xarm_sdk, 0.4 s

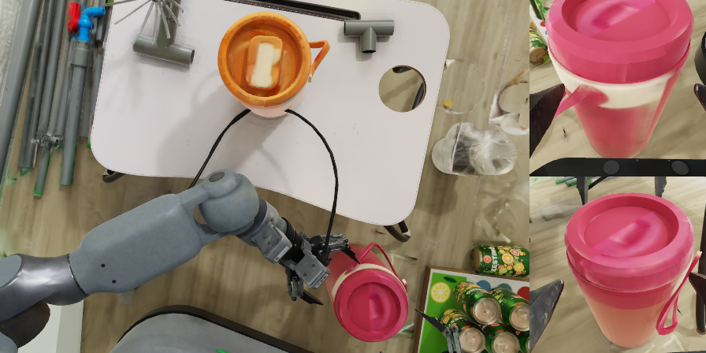R 206 -222 242, 26 83 -50, 95 -30 0, 101. L 246 -100 221, -31 -82 -49, -94 35 0, 101. Camera 438 77 1114, -6 3 -100, 34 -94 -5
right.set_servo_cartesian([206.0, -221.7, 241.7, -179.6, -60.2, 71.9])
right.set_gripper_position(845)
left.set_servo_cartesian([246.2, -99.8, 221.2, 179.8, -60.8, -110.4])
left.set_gripper_position(848)

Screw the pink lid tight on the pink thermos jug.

right.set_servo_cartesian([218.3, -219.9, 240.6, -179.3, -60.2, 81.4])
right.set_gripper_position(850)
left.set_servo_cartesian([248.4, -102.5, 215.4, 180.2, -60.3, -110.0])
left.set_gripper_position(850)
